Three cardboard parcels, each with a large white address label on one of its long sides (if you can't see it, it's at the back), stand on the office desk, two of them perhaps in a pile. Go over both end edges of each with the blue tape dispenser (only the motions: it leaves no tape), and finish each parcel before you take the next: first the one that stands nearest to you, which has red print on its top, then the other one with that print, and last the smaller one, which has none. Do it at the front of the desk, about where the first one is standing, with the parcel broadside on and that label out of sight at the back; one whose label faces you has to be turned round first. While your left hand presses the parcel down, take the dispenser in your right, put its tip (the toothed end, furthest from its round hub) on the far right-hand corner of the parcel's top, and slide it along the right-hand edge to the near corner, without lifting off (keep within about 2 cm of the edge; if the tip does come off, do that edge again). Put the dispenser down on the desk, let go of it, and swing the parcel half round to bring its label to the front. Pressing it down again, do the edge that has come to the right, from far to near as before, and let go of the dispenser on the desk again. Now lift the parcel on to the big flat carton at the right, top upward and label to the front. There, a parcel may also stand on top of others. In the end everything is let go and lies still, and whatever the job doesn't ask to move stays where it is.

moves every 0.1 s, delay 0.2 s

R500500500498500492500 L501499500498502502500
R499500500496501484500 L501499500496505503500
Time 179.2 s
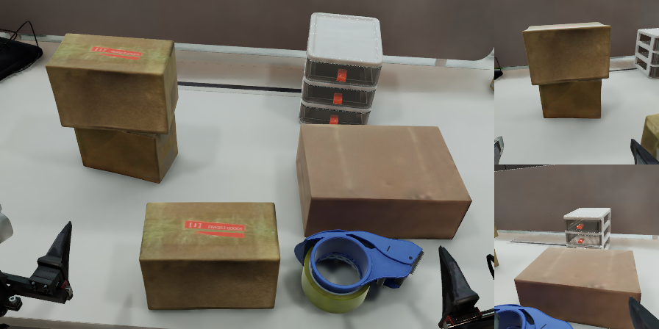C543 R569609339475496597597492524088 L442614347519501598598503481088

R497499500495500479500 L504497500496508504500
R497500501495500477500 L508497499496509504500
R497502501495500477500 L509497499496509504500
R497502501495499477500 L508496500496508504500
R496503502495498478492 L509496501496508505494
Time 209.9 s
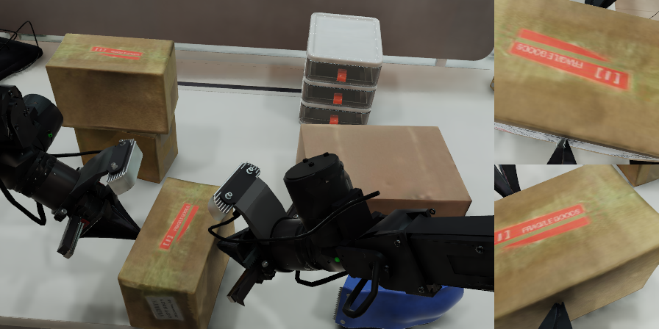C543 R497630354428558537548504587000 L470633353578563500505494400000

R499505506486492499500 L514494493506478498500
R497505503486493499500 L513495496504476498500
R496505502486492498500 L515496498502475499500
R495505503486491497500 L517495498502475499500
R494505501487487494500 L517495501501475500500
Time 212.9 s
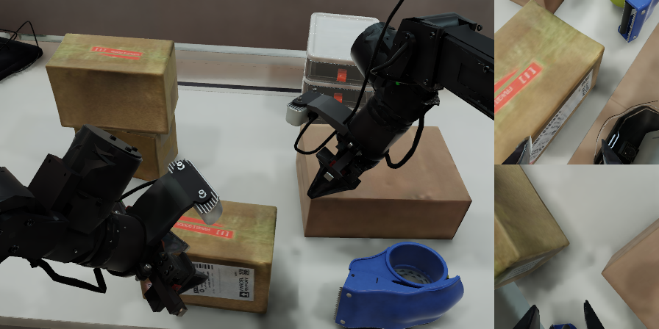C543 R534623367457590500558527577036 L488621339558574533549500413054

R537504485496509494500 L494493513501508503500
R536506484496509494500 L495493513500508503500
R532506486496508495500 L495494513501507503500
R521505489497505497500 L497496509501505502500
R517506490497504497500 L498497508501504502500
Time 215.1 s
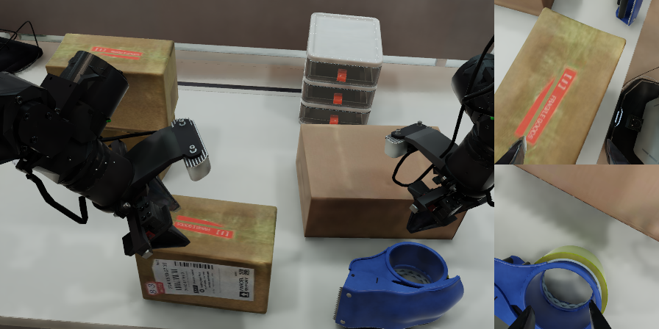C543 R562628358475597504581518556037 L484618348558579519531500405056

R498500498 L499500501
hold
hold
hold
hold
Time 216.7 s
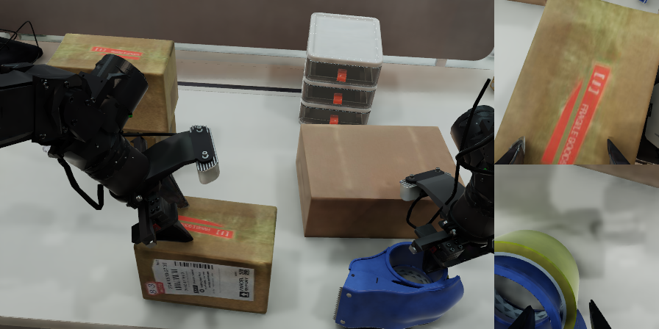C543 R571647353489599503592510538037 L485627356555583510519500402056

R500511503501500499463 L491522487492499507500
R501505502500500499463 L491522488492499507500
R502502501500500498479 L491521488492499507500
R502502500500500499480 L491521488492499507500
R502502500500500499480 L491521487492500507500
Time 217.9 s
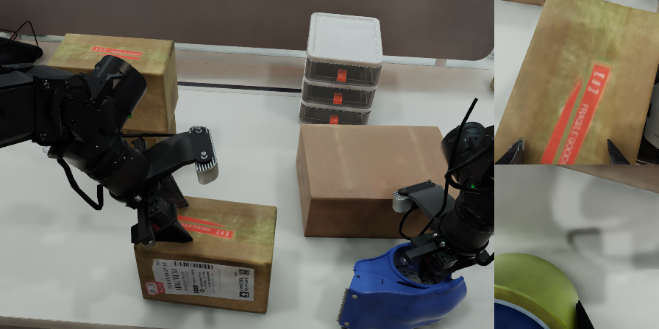C543 R571649353490600503592508537021 L485627356555583510518500402056

R494469509512495497490 L491521488492499507500
R493470510512494497490 L491521488492499507500
R491467512514493496490 L491521487492499507500
R490470512513494497490 L491521487492499507500
R489469513513495497490 L491521488492499507500
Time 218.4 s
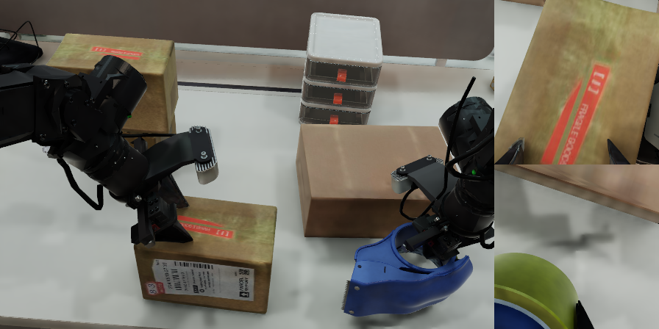C543 R568635358498598522589492546021 L485627356556583510518500402056

R488466515515494496490 L491521488492499507500
R489469513514495497490 L491521488492499507500
R488469514515495497490 L491521487492499507500
R485467515516493496490 L491521487492499507500
R486470515514494497490 L491521487492499507500
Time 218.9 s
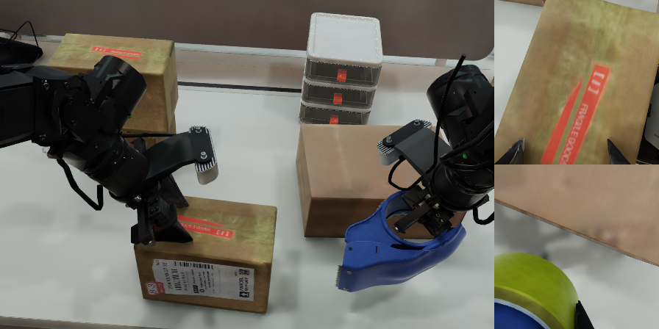C543 R563624363502592539583476551021 L485627356556582510518500402056

R485468516515495497490 L491521488492499507500
R483465516517494495490 L491521488492499507500
R485469513515495497490 L491521487492499507500
R484468515516495497490 L491521488492499507500
R481465515518494496490 L491521488492499507500
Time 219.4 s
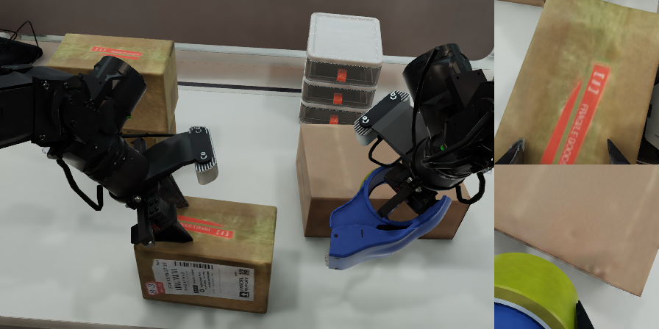C543 R556614368505583556575460553021 L485627356556582510518500402056

R485470513515495498490 L491521488492499507500
R484468513517495498490 L491521487492499508500
R481465514519494496490 L491521487492499507500
R475462514522493495490 L491521488492499507500
R475463513523493495490 L491521488492499507500
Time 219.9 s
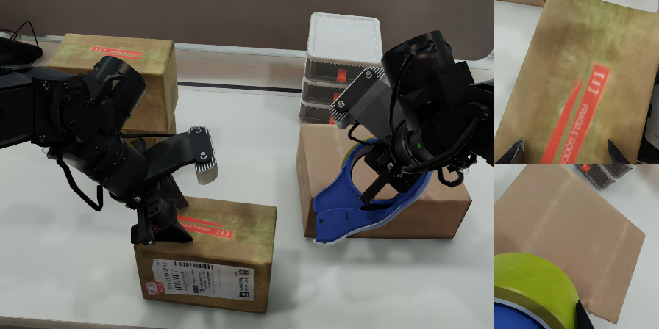C543 R547603374504568573565443550021 L485627356556582510518500402056

R476465510523493495490 L491521488492499508500
R477464509523493495490 L491521488492499508500
R477465506523493496490 L491521488492499508500
R478466504524493496490 L491521488492499507500
R480469501524493496490 L491521488492499507500
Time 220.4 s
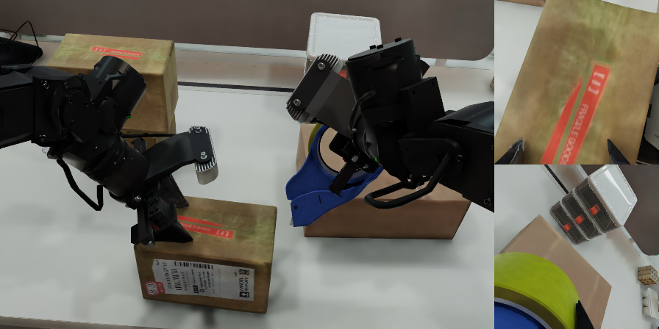C543 R537595377500546589552424540021 L485627356556582510518500402056

R482470499523493497490 L491521487492499507500
R489473500517496499490 L491521487492499507500
R491474497516496500490 L491521488492499508500
R491477495517496500490 L491521488492499508500
R490479494516496500490 L491521488492499507500
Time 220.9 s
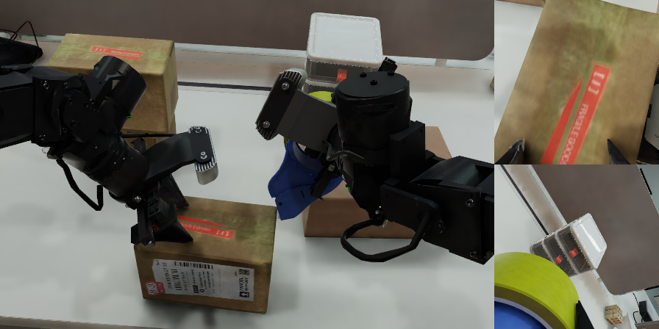C543 R529590376492524597539412525021 L485627356556582510518500402056

R495478497512498502490 L491522487492499507500
R497480497510498502490 L491521487492499507500
R497483495510498501490 L491521487492499508500
R495483493511497501490 L491521488492499508500
R495482493512497502490 L491521488492499507500
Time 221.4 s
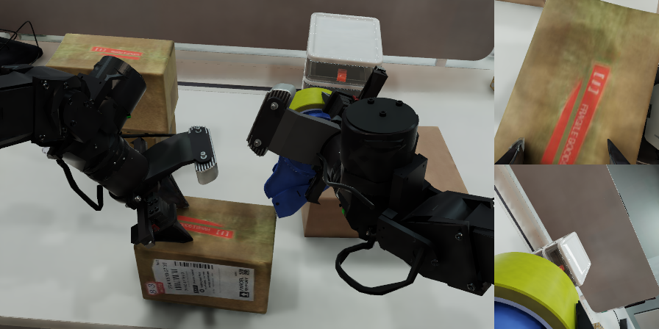C543 R526590374488512598533407516021 L485627356556582510518500402056

R496481493512497502490 L491521488492499507500
R497481494510497503490 L491521488492499507500
R498482497507498503490 L491521488492499508500
R499483498505499504490 L491521487492499508500
R499484499504499504490 L491521488492499507500
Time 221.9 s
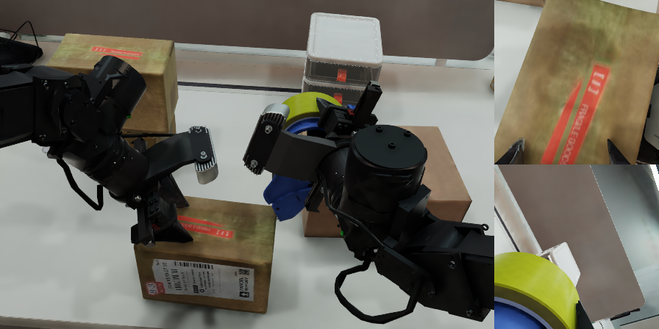C543 R524589372484503599529405508021 L485627356556582510518499402056

R499484499504499504490 L491521488492499507500
R499484499504499504490 L491521487492499508500
R500487499504500504490 L491521487492499508500
R500491499502500502490 L491522488492499507500
R500496500 L491521488492499507500
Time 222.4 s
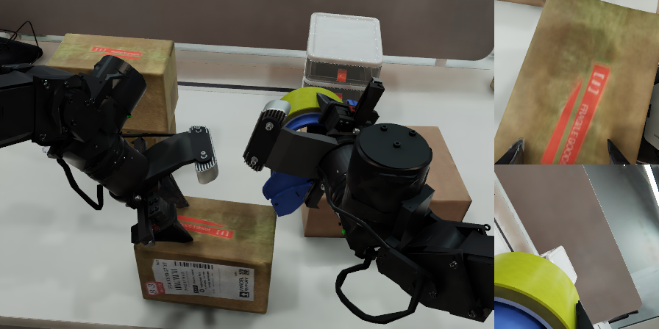C543 R524586371484500599532405505021 L485627356556582510518499402056

L491521488492499507500
L491521487492499508500
L491521487492499508500
R498508501 L491521488492499508500
R497515502 L491521488493499507500
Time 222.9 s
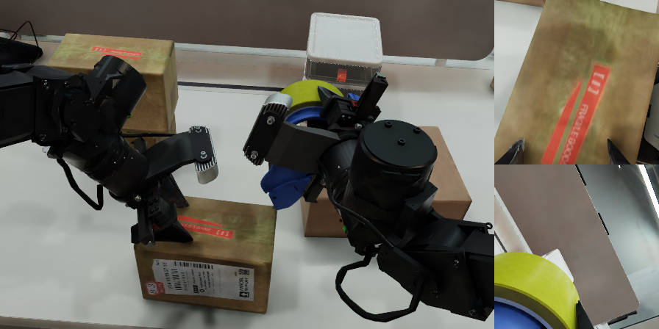C543 R524585371484499599533406505021 L485627356556582510518499402056

R497520502 L491521488493499507500
R499520501 L491521488492499508500
R500510499 L491521488492499508500
R500508499 L491521488492499508500
R499508494 L491521488492499508500
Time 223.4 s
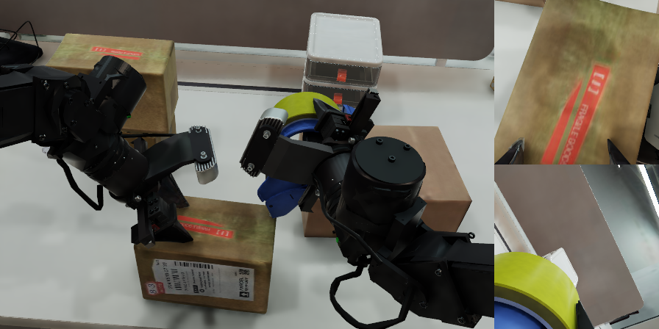C543 R523589372484498599534406503021 L485627356556582510518499402056

R498508490 L491521488492499507500
R497508480 L491522488492499507500
R496509473 L491521487492499507500
R496510467498499498490 L491521487492499508500
R497510464498499497490 L491521488492499508500
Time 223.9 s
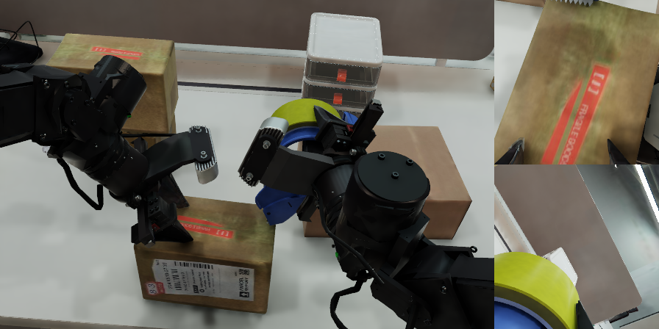C543 R522589365484497599535406503021 L485627356556582510518499402056

R499510476498500497490 L491521488493499508500
R499510478498501497490 L491521488493499508500
R499510476498501497490 L491522488492499508500
R498510475498500496490 L491521487492499507500
R499509480499500496490 L491521488492499507500
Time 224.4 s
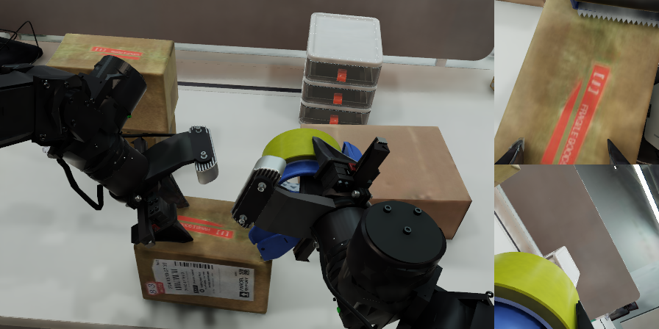C543 R520589350483496599536407503021 L485627356556582510518499402056

R499509484499500496490 L491521488492499507500
R499509486499500496490 L491521487492499508500
R499509489499500496490 L491521487492499508500
R499509491498500496490 L491521488492499508500
R500509494498500496490 L491521488492499507500
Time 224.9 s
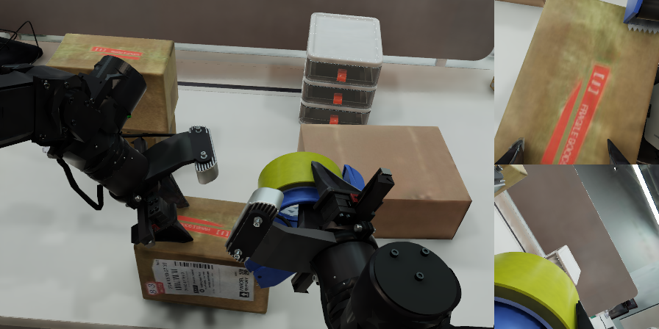C543 R520589344483496599536407502021 L485627356556582510518499402056

R500509494499500496490 L491521488493499507500
R499509493499500496490 L491521488492499507500
R499509492499500496490 L491521488492499508500
R499509493499500496490 L491521488492499508500
R499509496499500496490 L491521488492499508500
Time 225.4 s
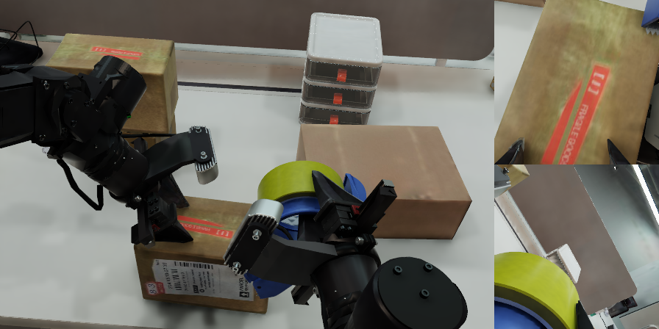C543 R520589340484496599536407503021 L485627356556582510518499402056

R499508499499500496490 L491521488492499508500
R499508500499500496490 L491521488492499507500
R499508499499500496490 L491522488493499507500
R499508499499500496490 L491521487492499507500
R499508500499500496490 L491521487492499508500
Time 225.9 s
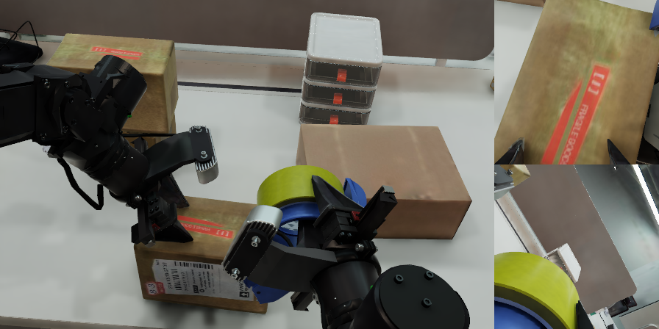C543 R520589340484496599536407503021 L485627356556582510518499402056

R500507500499500497490 L491521488492499508500
R500506500499500497490 L491521488492499508500
R500506500499500497490 L491521488492499507500
R500506500499500497490 L491521488492499507500
R500505500499500497490 L491521488492499507500
R504494502494502499490 L491521487492499508500
R508483504489504501490 L491521487492499508500
R517487511485506504490 L491521488492499508500
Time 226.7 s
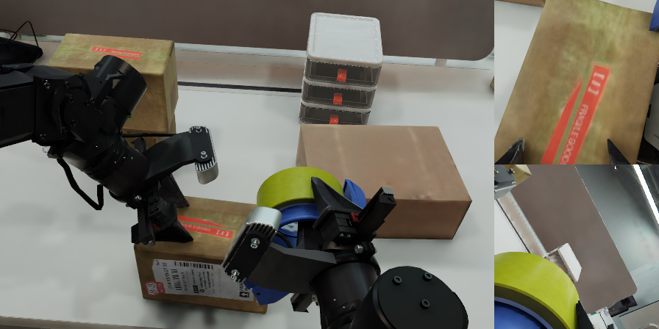C543 R519589340484499599535406505021 L485627356556582510518499402056

R524491517483509510490 L491521488493499507500
R527495519482510513490 L491521488493499507500
R526497518482509515490 L491521488492499508500
R526501518483509515490 L491521488492499508500
R525502518484510515490 L491521488492499508500
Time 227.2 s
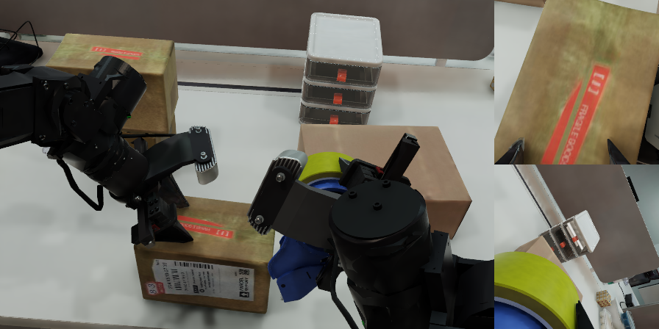C543 R530590347496528596539412528021 L485627356556582510518500402056

R524505517484510514490 L491521488492499507500
R523506517484510514490 L491521488492499507500
R522509516485510514490 L491521487492499507500
R521511516485509514490 L491521487492499508500
R520513516486509514490 L491521487492499508500
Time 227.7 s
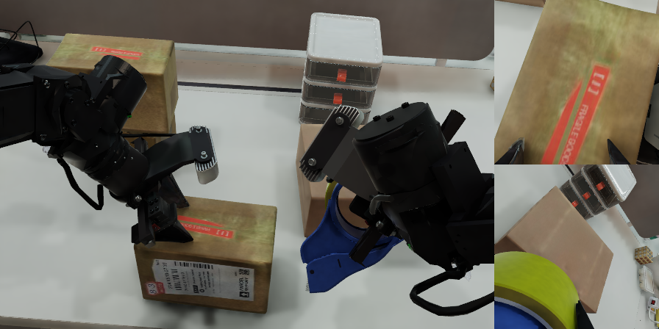C543 R545599354506560580558433546021 L485627356556582510518499402056

R518514516486510513490 L491521488492499507500
R517516514487510512490 L491521488492499507500
R516517513487509512490 L491521488492499507500
R507506510494506510490 L491521488492499507500
R506507510494506509490 L491521488492499508500
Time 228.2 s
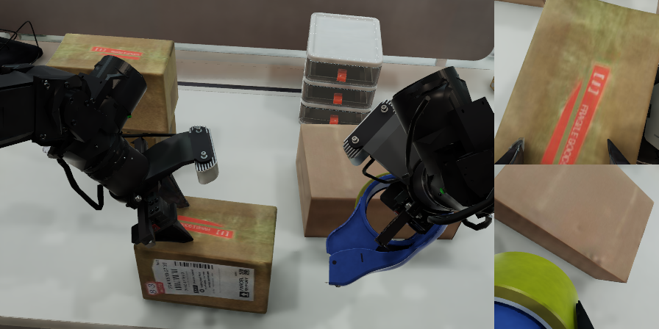C543 R556612358507580559572455553021 L485627356556582510518499402056

R509514512491507510490 L491521487492499508500
R509510511494507508490 L491521488492499507500
R506511508494506508490 L491521488492499507500
R507516509492507510490 L491521487492499508500
R506512509494506508490 L491521487492499508500
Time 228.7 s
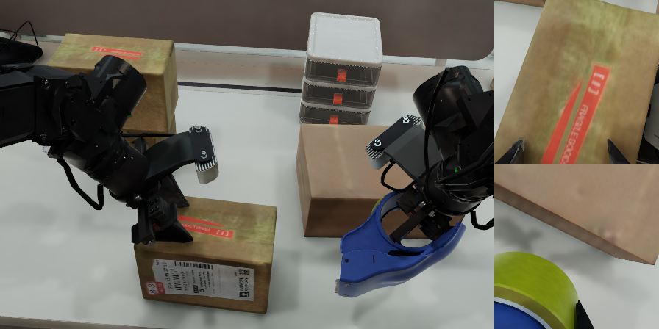C543 R562623359504591540581473552021 L485627356556582510518499402056

R505513507494507507490 L491521488492499507500
R505518507491508509490 L491521488493499507500
R504514507494506507490 L491521488492499507500
R503515505494506507490 L491522487492499508500
R501518504492507508490 L491521488492499508500
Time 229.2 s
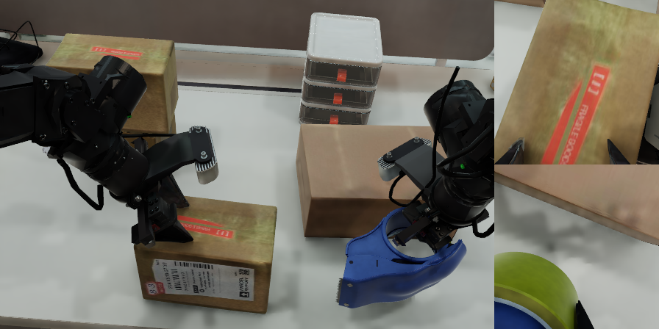C543 R567635358500598522588489547021 L485627356556582510518500402056

R502516504493507507490 L491521488492499508500
R501511504495506506490 L491521488492499508500
R498510505496505506490 L491521488492499507500
R497510504496505506490 L491521488493499507500
R498507504498504506490 L491521487492499508500
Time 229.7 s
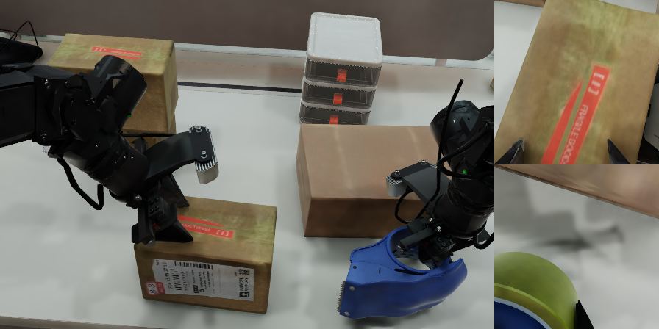C543 R569645355495600506592502540021 L485627356556582510518499402056

R498504506499504505490 L490522487492499508500
R498502506500503504490 L490521488492499508500
R497502507502502503490 L491521488492499507500
R497501508503502503490 L491521488492499507500
R496503508503502503490 L491521488492499507500
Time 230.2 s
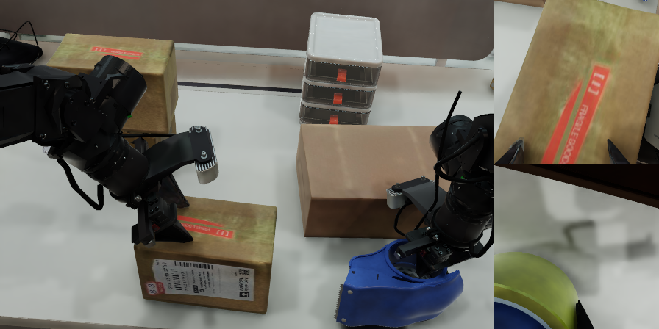C543 R570649354492600500593507537021 L485627356556582510518499402056

R496501508503501503490 L491521488492499508500
R497501508504501503490 L491521488492499508500
R498501508503502502490 L491521488492499508500
R498500508503502502518 L491521488493499507500
R498500508503501501518 L491521488493499507500
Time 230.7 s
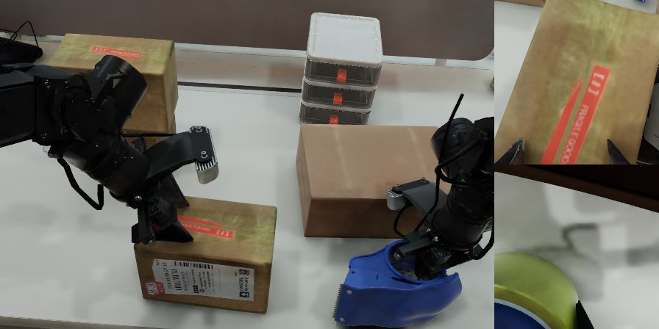C543 R569650355491600501593508537021 L485627356556582509518499402056

R498500507503501501514 L490521487492499508500
R499499506 L491521487492499508500
R499499504 L491521488492499508500
R499499503 L491521489492499508500
R500499503 L491521488492499508500
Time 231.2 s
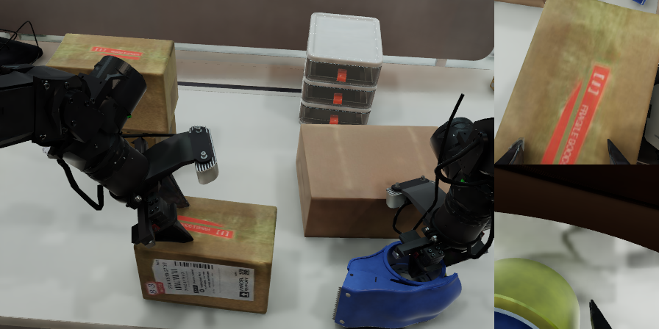C543 R569650356490599503593508536038 L485627356556582510518499402056

R500499502 L491521488493499507500
R500499501 L491521488493499507500
R499499501 L490521488492499508500
L490521487492499508500
L491521488492499508500
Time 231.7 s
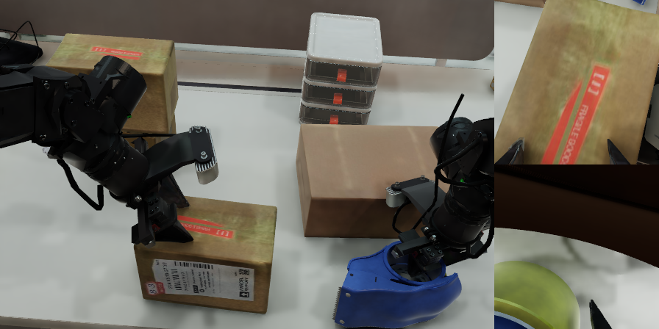C543 R569650356490599503593508536038 L485627356556582510518500402056

R501490500 L491521488492499507500
R502480500 L491521488493499507500
R503469498 L491521488492499507500
R503463496 L490521488492499508500
R503464495 L491521488492499508500
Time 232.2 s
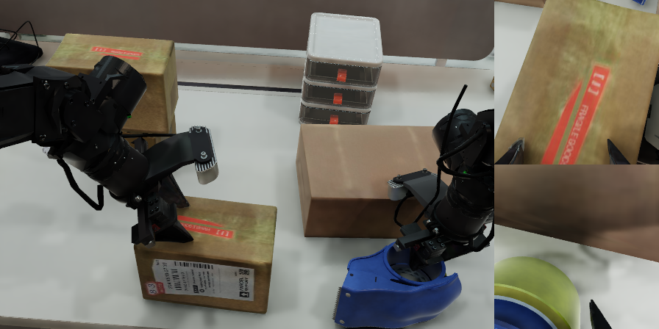C543 R569642357490599504593508535038 L485627356556582510518500402056

R500477495504492501500 L491521488492499508500
R496488494509486501500 L491521488492499508500
R490492495512482501500 L495508494496499504500
R485492498513482501500 L499494500500500500500
R487495500509487501500 L499494500
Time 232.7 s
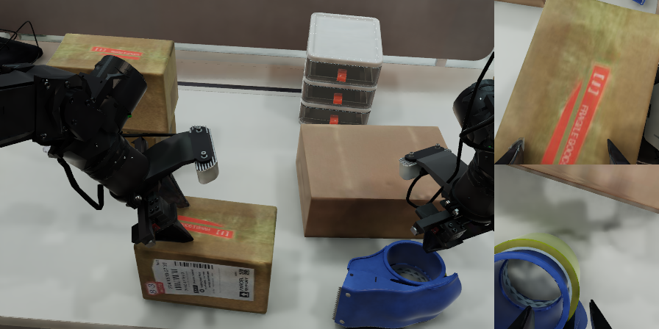C543 R568634355488598513587504549038 L485627356556582510518499402056

R484494498510487501500 L499488499
R479493495512484501500 L500482498
R472490494514481501506 L495484497507502501500
R469491495515481501506 L490488495514505501500
R467491494515482501505 L482493494518507501494
